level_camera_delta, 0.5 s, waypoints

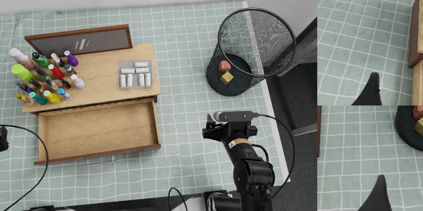R 190 628 146, -4 71 71, 100 -1 6, 68. L -468 626 93, -22 71 67, 95 0 31, 70. Camera 842, 1 96 28, 100 -1 0

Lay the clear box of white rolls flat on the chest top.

done
